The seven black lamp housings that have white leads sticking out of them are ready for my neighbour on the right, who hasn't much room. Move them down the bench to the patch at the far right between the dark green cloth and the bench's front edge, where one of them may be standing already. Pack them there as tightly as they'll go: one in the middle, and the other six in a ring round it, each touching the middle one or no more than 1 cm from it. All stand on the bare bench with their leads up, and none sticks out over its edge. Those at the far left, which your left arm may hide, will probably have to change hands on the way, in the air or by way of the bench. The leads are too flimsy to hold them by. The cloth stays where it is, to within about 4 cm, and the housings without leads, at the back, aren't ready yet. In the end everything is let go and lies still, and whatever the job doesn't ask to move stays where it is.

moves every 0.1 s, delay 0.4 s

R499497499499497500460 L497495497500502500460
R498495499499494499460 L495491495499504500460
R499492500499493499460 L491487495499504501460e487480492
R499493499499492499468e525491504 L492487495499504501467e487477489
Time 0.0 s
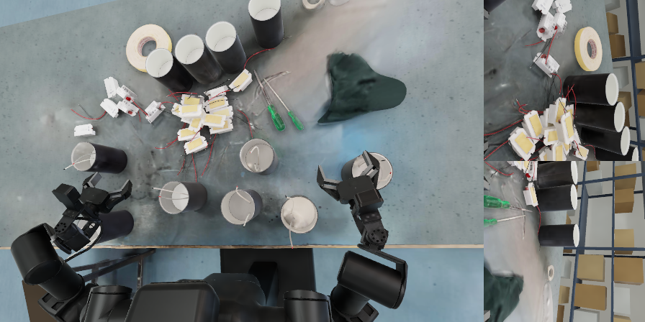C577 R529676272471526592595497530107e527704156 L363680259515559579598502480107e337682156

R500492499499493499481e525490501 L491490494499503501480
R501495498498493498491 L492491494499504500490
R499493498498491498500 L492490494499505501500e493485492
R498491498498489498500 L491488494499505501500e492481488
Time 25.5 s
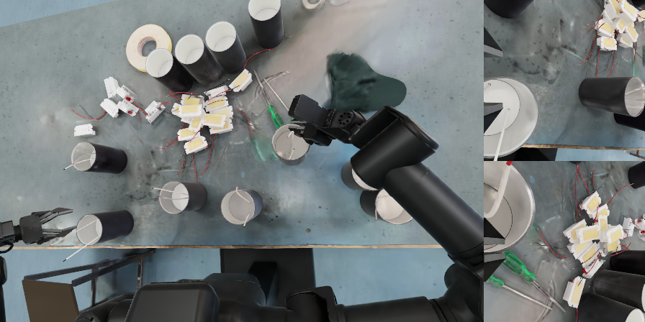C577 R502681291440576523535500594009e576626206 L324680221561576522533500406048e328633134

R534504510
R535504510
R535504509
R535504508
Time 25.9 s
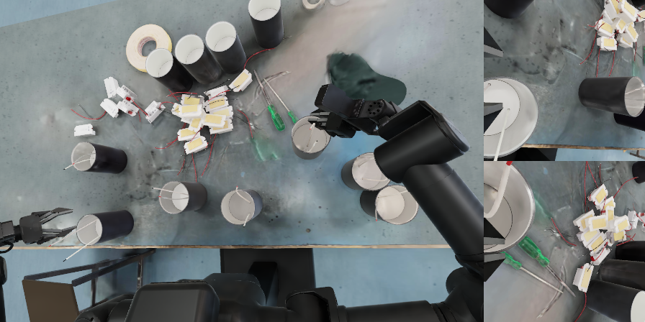C577 R516680296440576523535500594009e577628204 L324680221561576522533500406048e328633134

R535504508
R535504508
R534504507
R534504506
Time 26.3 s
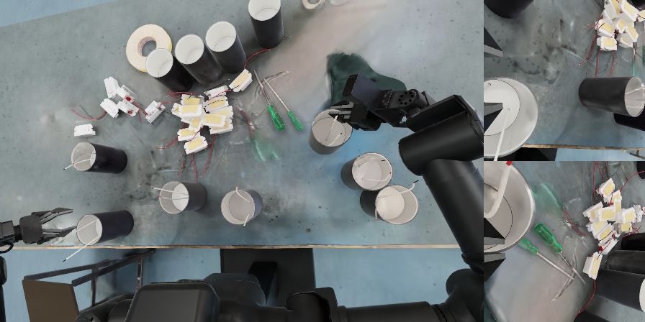C577 R531680300439576523535500594009e577629203 L324680221561576522533500406048e328633134

R535504505
R535504503
R534504502
R534504498
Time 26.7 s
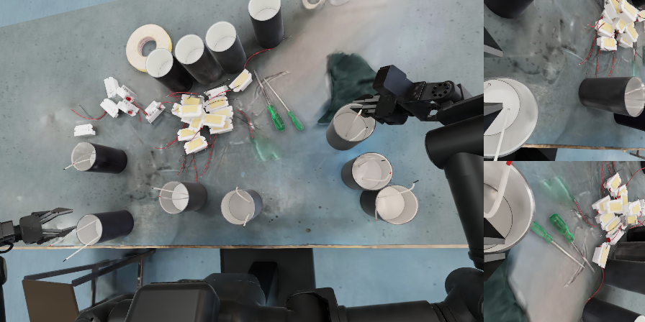C577 R543680302439576523536500593009e577629204 L324680221561576522533500406048e328633134

R534504495
R534504491
R533504489
R531504484499500500492
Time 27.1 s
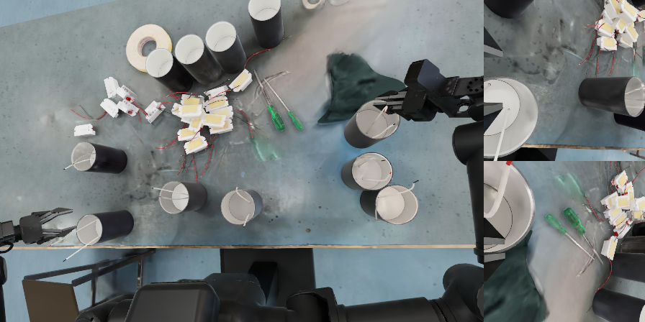C577 R557680303439576523536500593009e576630206 L324680221561576522533500406048e328633134

R531504481
R527505477499500499492
R523506473500499499492
R514507470500498500492
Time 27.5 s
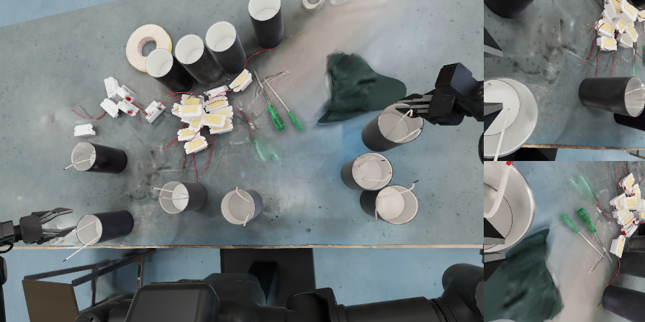C577 R570680300439576523535500594009e576631205 L324680221561576522533500406048e328633134

R508509469500498500492
R501510470500497501492
R498510473500497501492
R497508482
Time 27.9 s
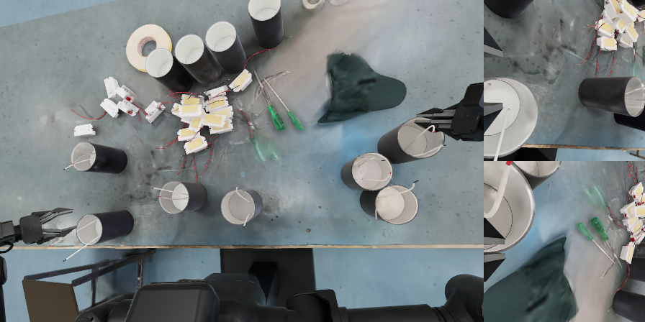C577 R580681289439577522534500594009e579633199 L324680221561576522533500406048e328633134

R496507486500498500492
R496506488
R497506489
R497506491500499500492
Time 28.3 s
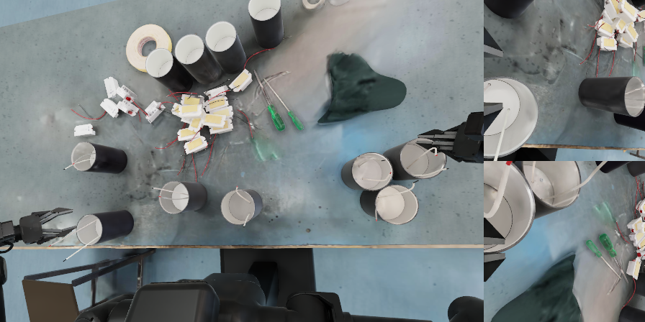C577 R581686277438576519530500595009e581636188 L324680221561576522533500406048e328633134

R498504494
R499506498
R500508499
R500509499
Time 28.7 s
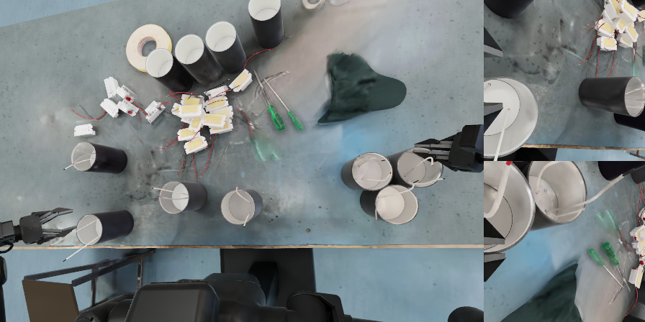C577 R579688272438576518528500596009e582637184 L324680221561576522533500406048e328633134

R500508500
R500508500
R500508500
R500506499
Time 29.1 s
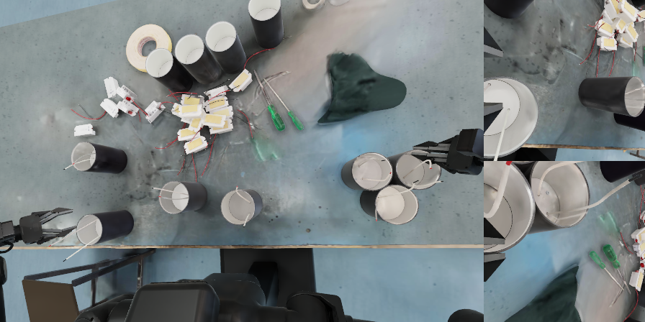C577 R579689272438576518528499596009e582638183 L324680221561576522533500406048e328633134

R499503500
R499502500
R500503500
R500503500
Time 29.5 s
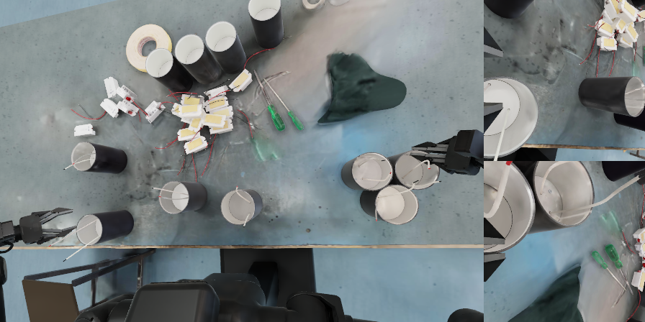C577 R579691272438576518528499596009e582638184 L324680221561576522533500406048e328633134

R499502500
R499502500
R499502500
R500502500
R500502500
R500502500
R500502500
R500502500
R499502500499500500528
R499501500500500500528
R500501499500500500522
R500502499499500500506
R500502499
R501502499
R501502499
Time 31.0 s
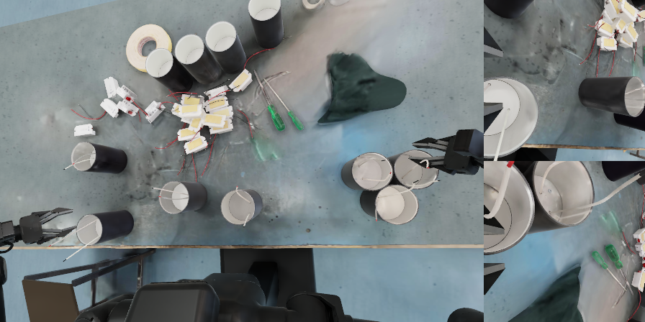C577 R579692272438576518528500596033e582638184 L324680221561576522533500406048e328633134

R500481499
R500459498
R491452500502499500500
R483458498502498500500
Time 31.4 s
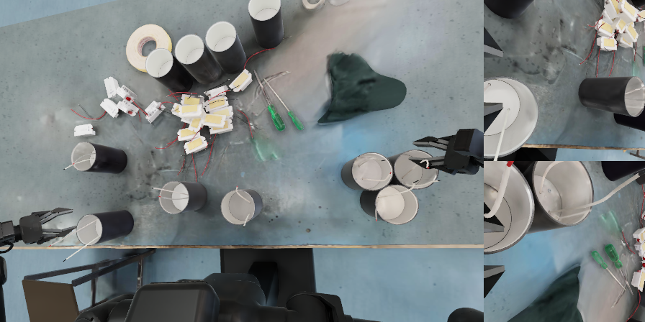C577 R579691272438576518528500596036e582638184 L324680221561576522533500406048e328633134

R476470495501496499500
R472479495501496499500
R469485493501495500500
R469486492501495500500
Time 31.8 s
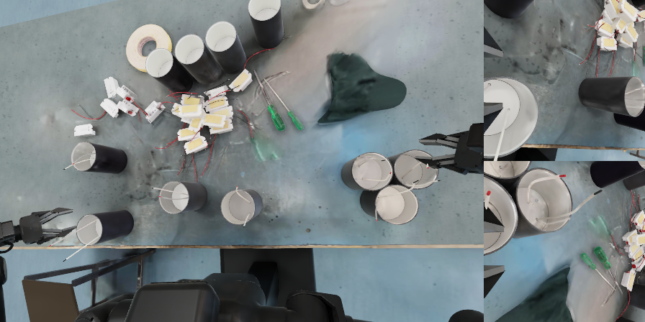C577 R577678271437576516527501596036e582637182 L324680221561576522533500406048e328633134

R468488492500495500500
R468489492500495500500
R468491492500495500500
R467492493501495500500
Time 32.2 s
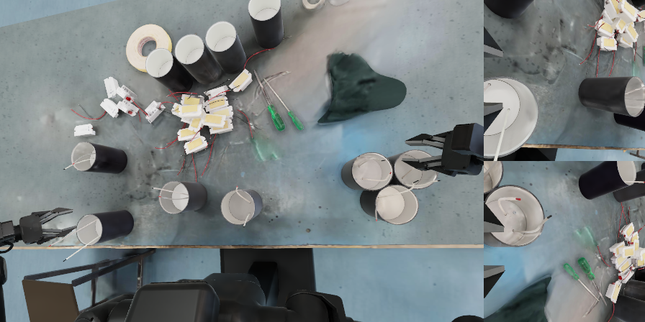C577 R565669269437576513521500598036e582638179 L324680221561576522533500406048e328633134

R467494493501495499500
R467495492500495499500
R467496492500495500500
R466497492500495500500
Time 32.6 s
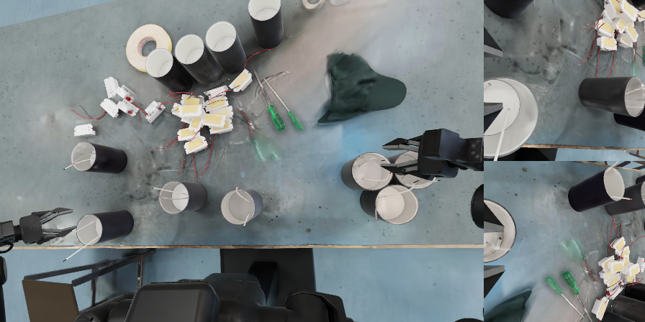C577 R552665266436576508514501599036e582638177 L324680221561576522533500406048e328633134

R466499492500495499500
R466499493501495499500
R466500493501495500500
R466501492500494500500
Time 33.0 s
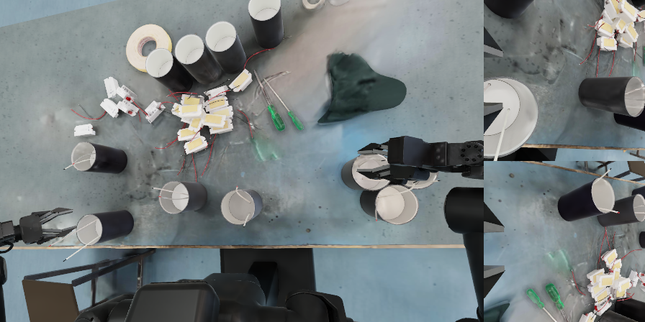C577 R538663263435576504507501600036e582638177 L324680221561576522533500406048e328633134

R466502492500494499500
R466503492500495499500
R466503491500495499500
R466504491500494499500
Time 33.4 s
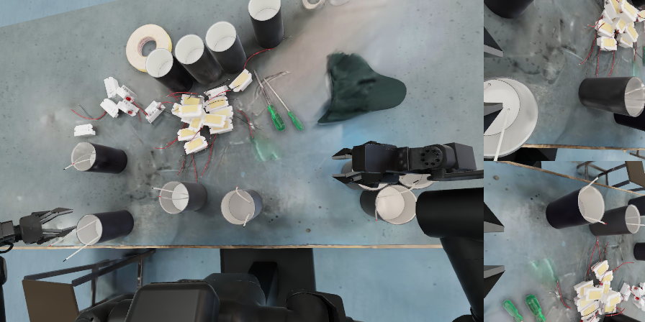C577 R524662260435576500500500600036e582637179 L324680221561576522533500406048e328633134

R466505492500494500500
R467506492499495500500
R467507491499495499500
R467508491500495499500
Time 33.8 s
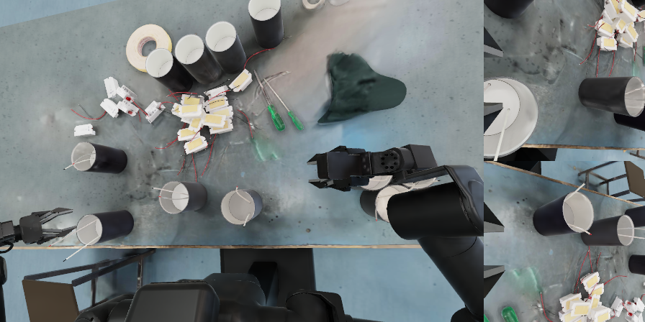C577 R510663257435576496493499600036e582635184 L324680221561576522533500406048e328633134

R468510491500495499500
R468511491499494499500
R468513491499494499500
R469514491499495499500
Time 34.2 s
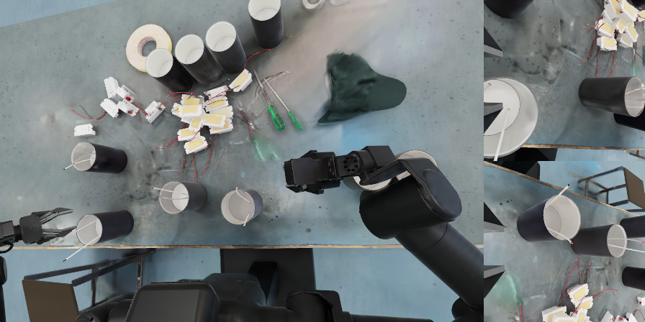C577 R496665254435576491486499599036e581631191 L324680221561576522533500406048e328633134

R469515491499495499500
R470516491499495499500
R473517491499495499500
R477515492499496500500
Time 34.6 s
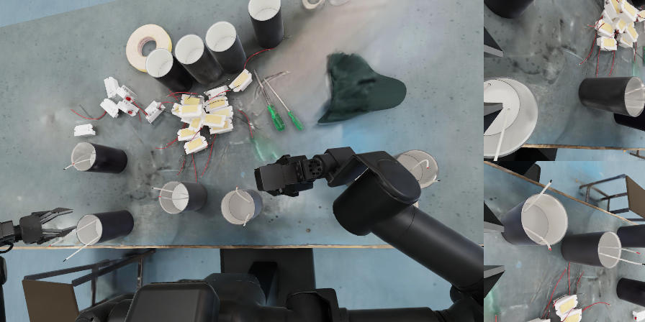C577 R480669251436576486478499598036e577627202 L324680221561576522533500406048e328633134

R482513493499497500500
R491508495
R493507496500498499500
R491508497
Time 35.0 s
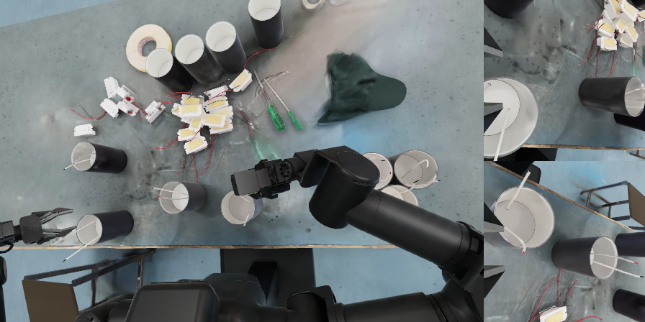C577 R470674249438576483473499596036e574624210 L324680221561576522533500406048e328633134

R491508496499498500500
R493507496
R495506498
R496505499
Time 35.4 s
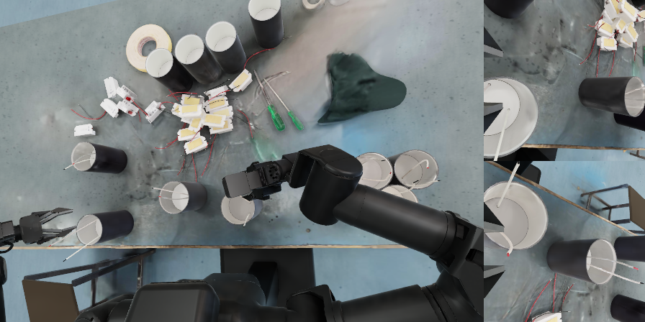C577 R465676248438576482471499596036e571624214 L324680221561576522533500406048e328633134

R496505499500499499500
R496505499
R496505499
R498504499
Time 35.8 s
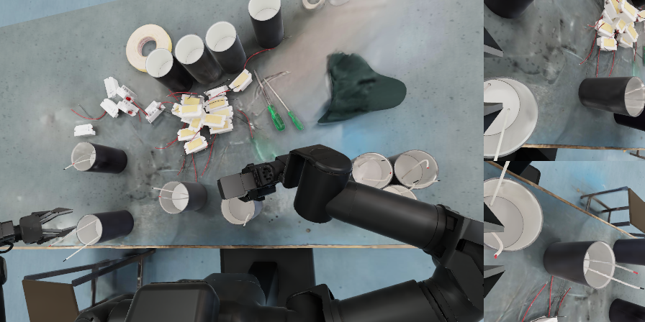C577 R462678246438576480469500595036e569624217 L324680221561576522533500406048e328633134

R500503500
R501503500
R501503500
R501502500
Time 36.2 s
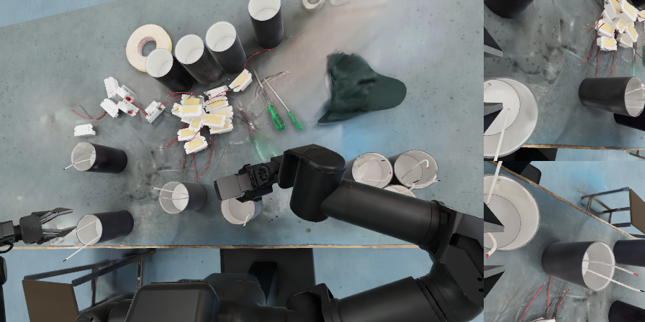C577 R460679246439576480468499595036e568623219 L324680221561576522533500406048e328633134

R501502500
R501502500
R501502500
R501502500
R501502500
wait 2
R494510498
R489517497
R489518494
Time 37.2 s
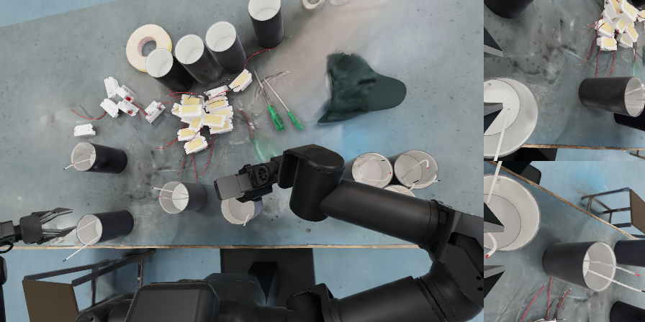C577 R461680246439576479468500595036e568624219 L324680221561576522533500406048e328633134

R494510496
R495508496
R493509497
R494509496
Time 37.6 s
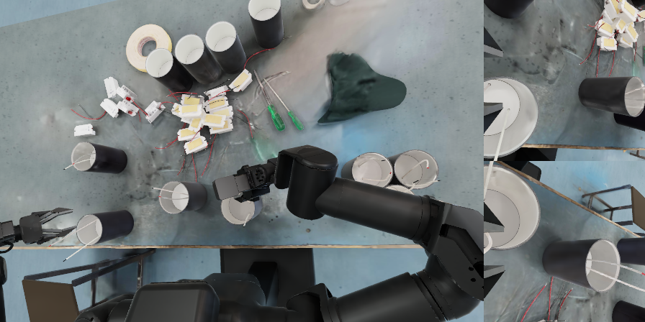C577 R458684246439577480469500595036e567624221 L324680221561576522533500406048e328633134

R495507497
R496506498
R496505498
R496504499
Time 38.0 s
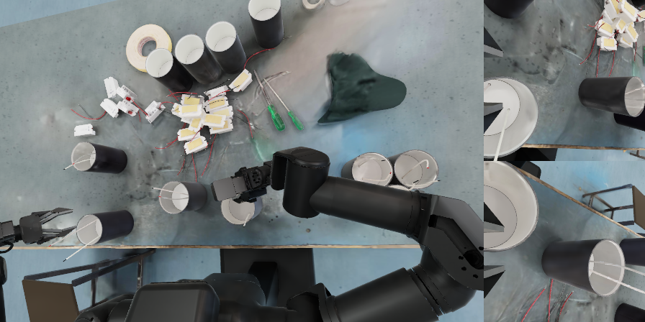C577 R456688245439577480469500595036e565626224 L324680221561576522533500406048e328633134

R496504499
R497505499
R498503499
hold
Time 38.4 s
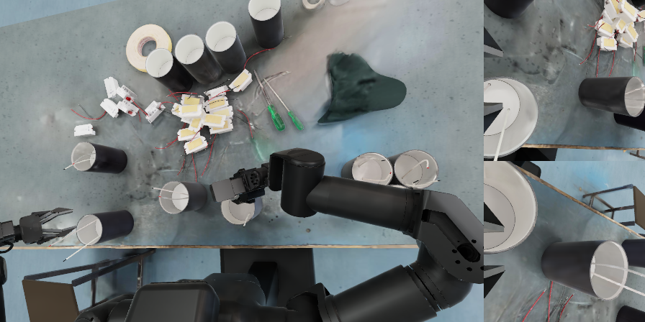C577 R454691244439577480468500595036e564626225 L324680221561576522533500406048e328633134

hold
hold
R499499500500499501465
R499499500500499501465
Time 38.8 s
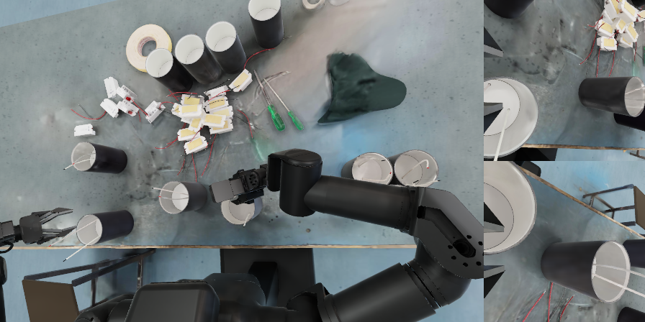C577 R454692243439577479468500595036e564627226 L324680221561576522533500406048e328633134

R500500500500500500477
R501500500500500500492
R501500500500500500492
R501501500500500500492
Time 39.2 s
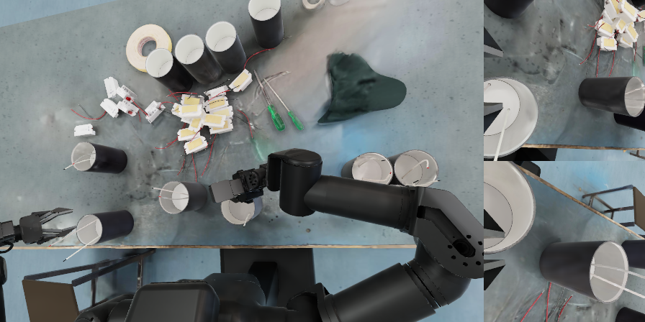C577 R453692243439576479467500595017e563627226 L324680221561576522533500406047e328633134

R501478500
R501455500
R498463503
R498485504
R500497500
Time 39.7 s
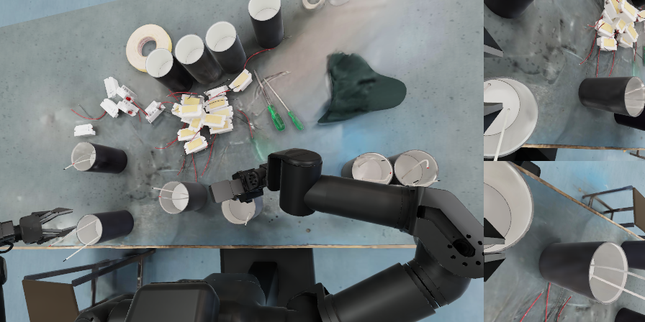C577 R454691243439576478467501595010e564626226 L324680221561576522533500406047e328633134

R500498500
R500498500
R500498500
R500498500
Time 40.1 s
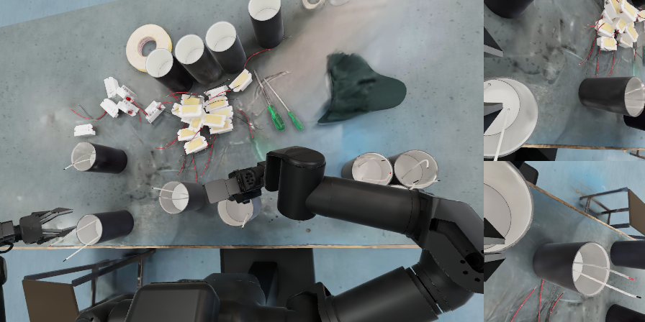C577 R453681244439576479467500595010e564623224 L324680221561576522533500406047e328633134

R500498500
R500498500
R499498500
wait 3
R511499508500502500492
R523499517500504500492
R528500523500505500492
R528501523500505500492
R528501522500505500492
R528501522499506500492
R528501522499506500492
R529501522500505500492
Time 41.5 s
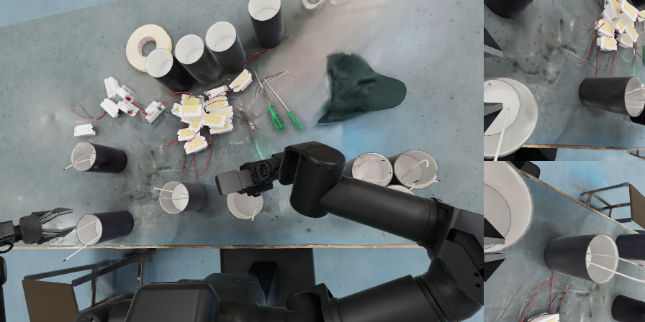C577 R462681250438576482471500596010e569624219 L324680221561576522533500406047e328633134

R529501522500505500492
R529501522499505500492
R529501521499505500492
R529502521500505500492
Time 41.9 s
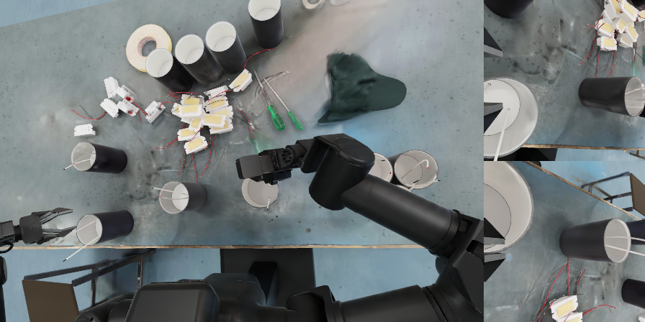C577 R475681260437576486478500598010e573627212 L324680221561576522533500406047e328633134

R529503521500505500492
R529503521499505500492
R529503521499505500492
R530502521499506500492
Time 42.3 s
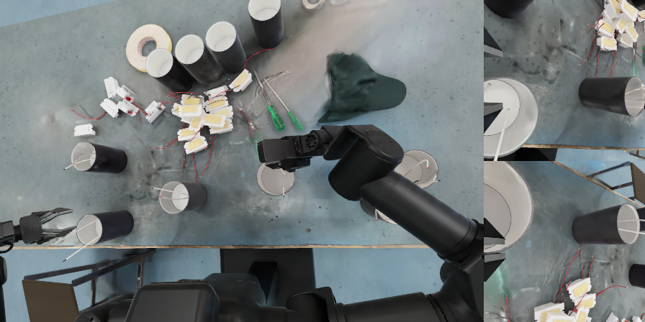C577 R485680267436576490483499599010e575628209 L324680221561576522533500406047e328633134

R530502520499506500492
R530503520499505500492
R530503520499505500492
R530503520500505499492
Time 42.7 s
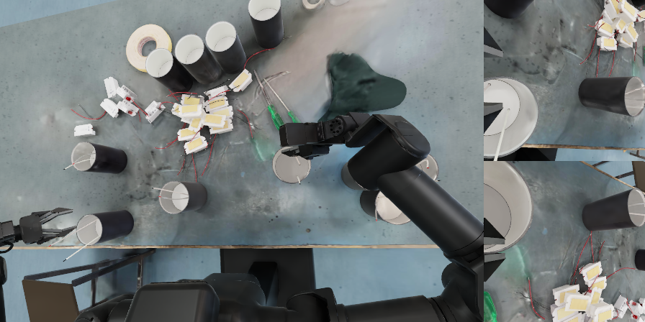C577 R496680276436576494489499599010e576629207 L324680221561576522533500406047e328633134

R529503520500505499492
R529503519499505500492
R530503519499505500492
R530503519499505500492
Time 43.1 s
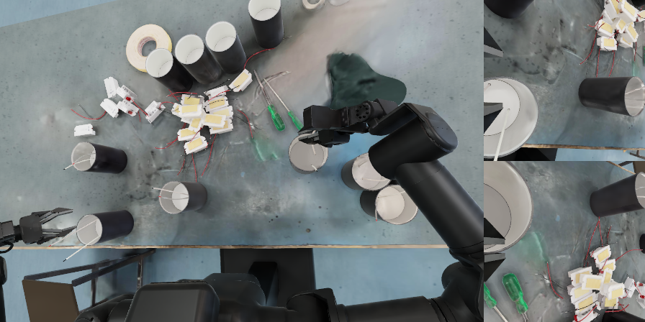C577 R508680284435576498496499600010e576630206 L324680221561576522533500406047e328633134

R530503518499505500492
R530503517499505499492
R531503516499505499492
R531502516500505500492
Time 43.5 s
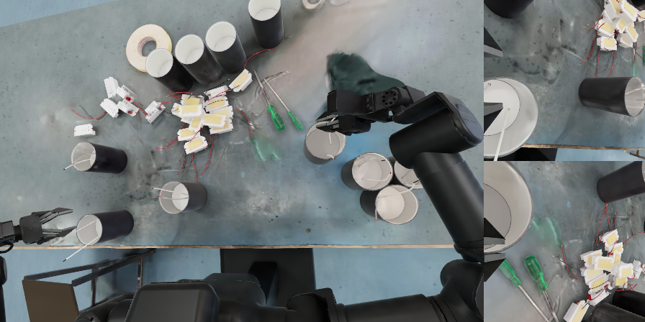C577 R520680292435576502502499600010e576630207 L324680221561576522533500406047e328633134

R533503514500505500492
R533503511499506500492
R533504507499506500492
R534505503499505500492
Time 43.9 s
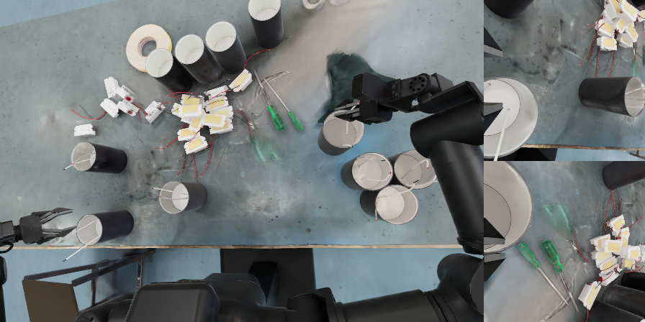C577 R534680300436576507510499600010e574630210 L324680221561576522533500406047e328633134

R534508497499506500492
R533510492499506500492
R531512486499506500492
R526513485499505500492
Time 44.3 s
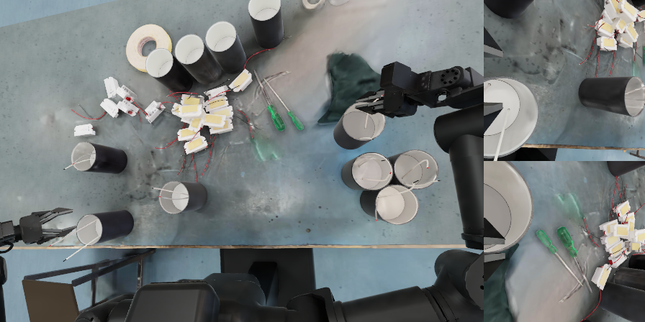C577 R546681303436576511516499599010e574631211 L324680221561576522533500406047e328633134

R517511489499503500492
R512510490499502500492
R512509490500503500492
R512509490
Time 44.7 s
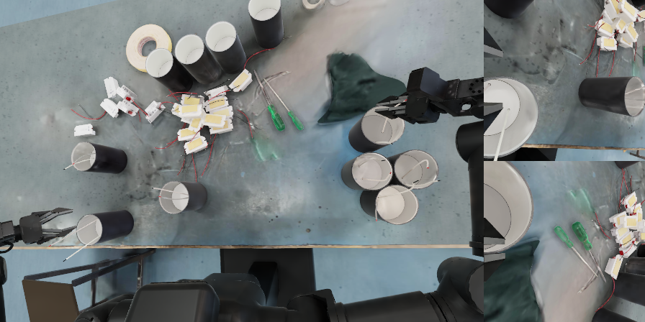C577 R558684300437576515523500597010e575632208 L324680221561576522533500406047e328633134

R508508492
R505506495499501499492
R504507497
R501507499
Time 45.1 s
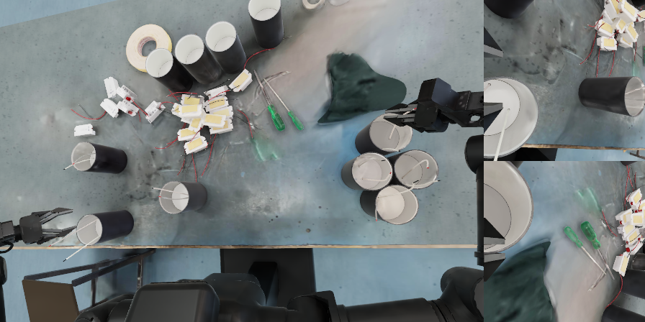C577 R564687296437576518527499596010e577634204 L324680221561576522533500406047e328633134

R500508499
R501509499
R501508500
R500508500
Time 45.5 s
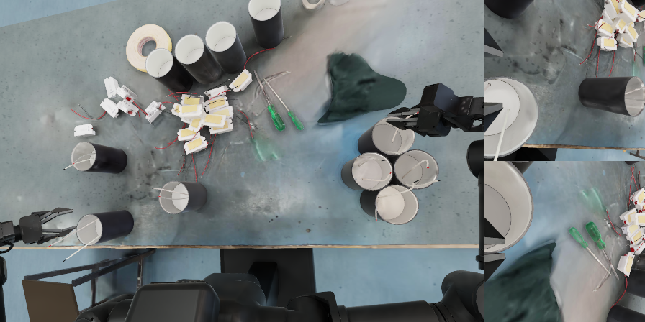C577 R565689294438576518527499596010e578634202 L324680221561576522533500406047e328633134

R500505500
R500503499
R500502500
R500502500
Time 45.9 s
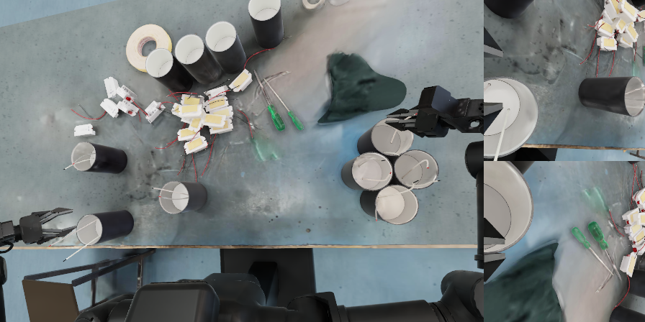C577 R565691294438576518527499596010e578635203 L324680221561576522533500406047e328633134

R500502499
R500502499
R500502500
R500502500
R500502499
R500502499
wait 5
R500501500500500500528
R500501500500500500528
R500501500499500500522
R501501500499500500506
hold
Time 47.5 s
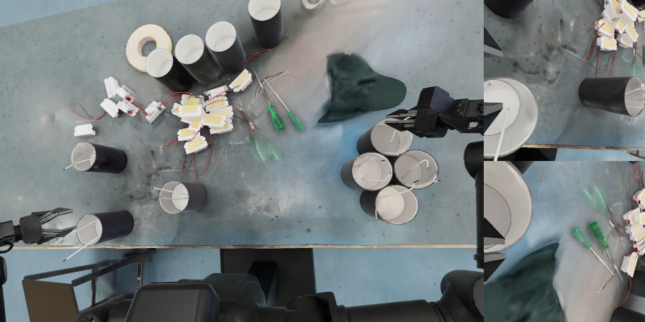C577 R565692294438576518528499596012e578635203 L324680221561576522533500406047e328633134

R501502499
hold
R500478499
R500455499
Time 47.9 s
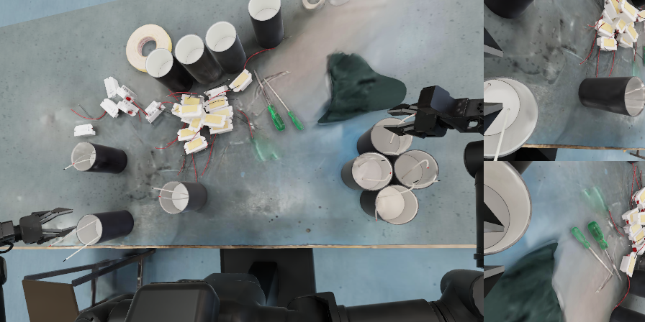C577 R565692295438576518528500596036e578634203 L324680221561576522533500406047e328633134

R487448498
R475456492502499500500
R469469487502497500500
R469480487502498500500
R471487487
